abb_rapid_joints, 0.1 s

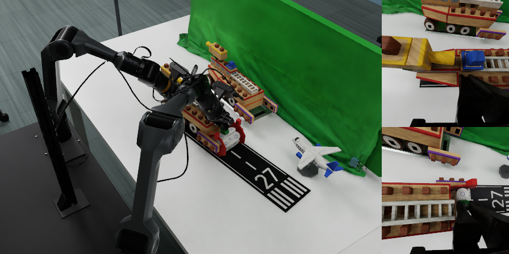R joints 36 123 -104 -22 58 34, 448 -53 98, 45 -7 -89, 14 -98 14, 20. L joints -38 103 -71 38 43 -68, 391 114 108, 57 8 -82, 13 -99 0, 13. Camera -192 -832 994, 41 62 -67, 84 -55 0
T_ROB_R: MoveAbsJ [36.5,123.5,-104.2,-22.0,57.6,34.4], vmax, fine, tool0;
T_ROB_R: g_MoveTo 19.8;
T_ROB_L: MoveAbsJ [-38.0,102.6,-70.7,37.9,42.6,-68.0], vmax, fine, tool0;
T_ROB_L: g_MoveTo 13.4;

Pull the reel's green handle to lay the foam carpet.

T_ROB_R: MoveAbsJ [36.2,124.0,-104.2,-22.3,57.6,34.7], vmax, fine, tool0;
T_ROB_R: g_MoveTo 0.0;
T_ROB_L: g_MoveTo 0.0;
